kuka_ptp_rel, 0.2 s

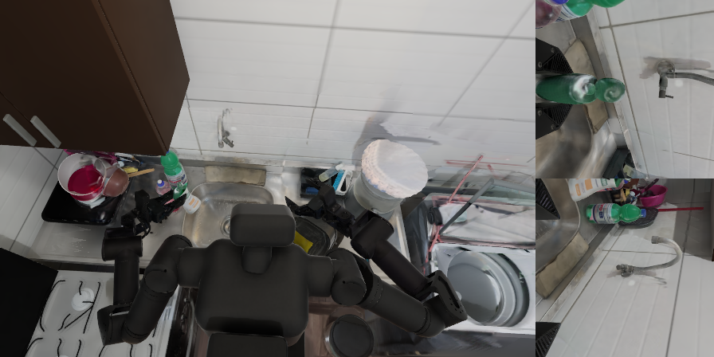R joints 35 -62 -22 -155 -56 28 1, 367 -105 489, 67 67 -32, 73 -68 8, 103. L joints 32 25 36 -121 24 21 -52, 378 355 342, 76 -53 -36, -56 -83 4, 29. Camera -188 -29 1452, 52 2 -85, 7 -100 2

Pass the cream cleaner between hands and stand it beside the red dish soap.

R: GRIP(102.6)
L: PTP_REL {A1 5.48, A2 -2.81, A3 7.54, A4 5.82, A5 -1.90, A6 -7.96, A7 -7.21}
L: GRIP(0.0)
